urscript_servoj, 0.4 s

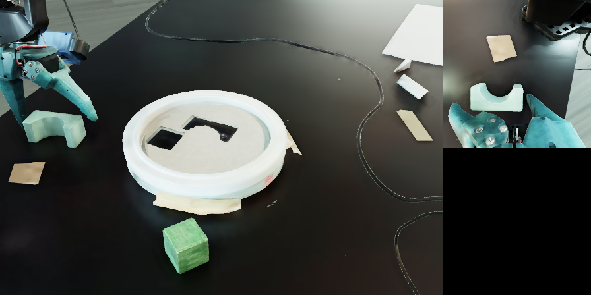R joints -87 1 33 68 -78, 21 139 15, 1 -25 -97, -100 -9 1, 81. Camera 352 -222 306, -22 77 -60, 96 27 -1
servoj([-1.5252, 0.0250, 0.5839, 1.1861, -1.3539])
rq_move(76)

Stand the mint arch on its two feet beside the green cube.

servoj([-1.5080, 0.0328, 0.5922, 1.1768, -1.3571])
rq_move(202)
